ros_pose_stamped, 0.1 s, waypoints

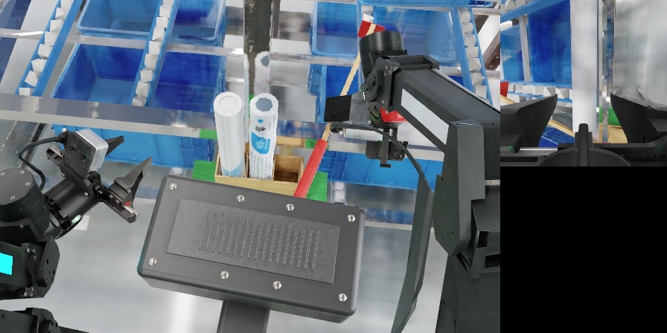R 474 -181 5, 31 -22 -92, -95 -6 -31, 72. L 299 216 89, 86 -44 -25, 46 89 -1, 55. Camera 6 -24 767, 41 8 -91, 19 -98 0
right_pose: {position: {x: 0.4738, y: -0.1809, z: 0.0054}, orientation: {x: -0.701, y: 0.686, z: -0.193, w: 0.030}}
right_gripper: {position: 0.0720}
left_pose: {position: {x: 0.2988, y: 0.2156, z: 0.0891}, orientation: {x: 0.182, y: 0.768, z: -0.147, w: 0.596}}
left_gripper: {position: 0.0548}

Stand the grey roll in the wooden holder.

right_pose: {position: {x: 0.4747, y: -0.1817, z: 0.0031}, orientation: {x: -0.700, y: 0.687, z: -0.192, w: 0.030}}
right_gripper: {position: 0.0733}
left_pose: {position: {x: 0.2992, y: 0.2155, z: 0.0892}, orientation: {x: 0.182, y: 0.768, z: -0.147, w: 0.596}}
left_gripper: {position: 0.0553}
